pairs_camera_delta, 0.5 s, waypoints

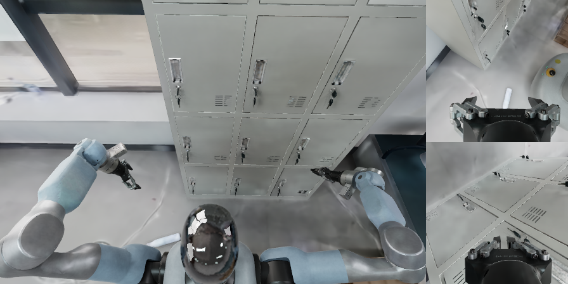R 511 149 1255, -41 -7 91, -71 -60 -36, 14. L -337 163 1084, 26 42 87, 50 71 -50, 103. Camera 1778, 0 -56 -83

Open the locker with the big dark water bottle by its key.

R: position x=-30 y=-64 z=-5 rotation rx=-6.9 ry=+16.8 rz=-29.9 grip=-1 | L: position x=+0 y=+0 z=+0 rotation rx=+0.1 ry=+0.2 rz=+0.5 grip=-1
